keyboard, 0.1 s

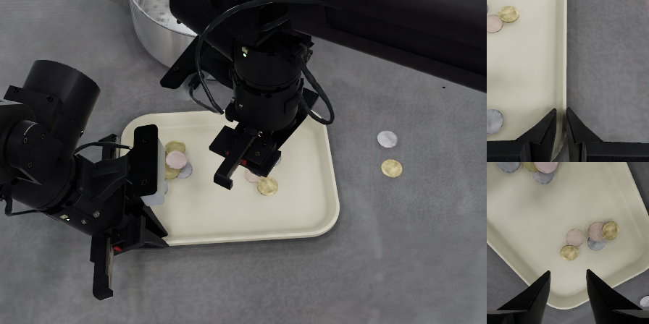R 24 552 365, 1 100 3, 51 -3 86, 33. L -90 598 295, 53 85 3, 7 -1 -100, 9. Camera 620, 0 84 55, 100 0 0

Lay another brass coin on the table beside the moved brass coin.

R> x1 L> x7
